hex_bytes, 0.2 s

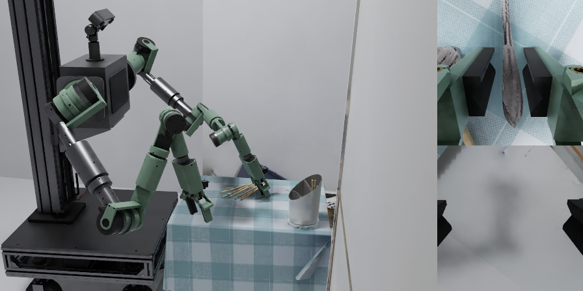R -52 725 1341, 27 96 -1, 53 -16 -83, 75. L 191 883 1846, 40 90 18, 41 0 -91, 22. Camera 901, 0 34 94, 100 0 0

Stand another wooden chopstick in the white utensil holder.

8008008008008008000007EF7FA8068087FE80CB14
